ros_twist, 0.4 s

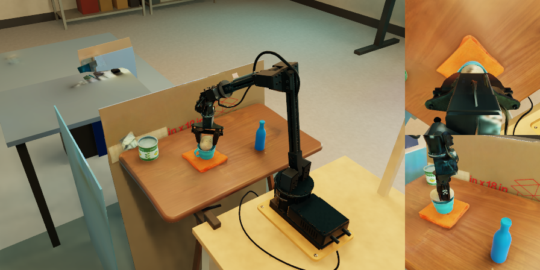R 303 70 73, 1 0 -100, -68 -74 -1, 38. Camera -459 573 735, 69 -44 -58, -54 -84 0

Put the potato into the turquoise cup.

twist: {linear: {x: 0.002, y: 0.000, z: 0.001}, angular: {x: 0.01, y: -0.02, z: -0.01}}
gripper: {position: 0.051}
